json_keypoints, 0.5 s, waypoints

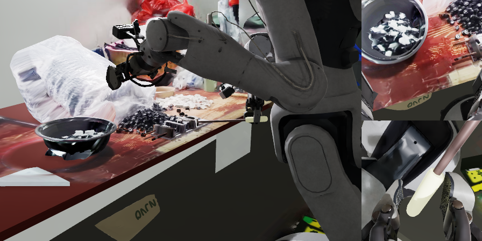R 171 -61 48, -16 27 -95, 64 -70 -31, 49. L 358 338 232, 79 -22 -57, -26 -96 1, 121. Camera -446 1151 463, 58 -76 -29, -79 -61 0
{"right": {"points": [190.4, -93.6, 161.9, 148.4, -36.6, 59.0, 193.0, -84.9, 37.3]}, "left": {"points": [262.7, 364.1, 299.7, 339.3, 269.7, 232.2, 376.3, 405.3, 231.0]}}

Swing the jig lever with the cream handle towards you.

{"right": {"points": [194.2, -84.5, 189.3, 140.7, -12.5, 94.3, 204.2, -85.7, 59.1]}}
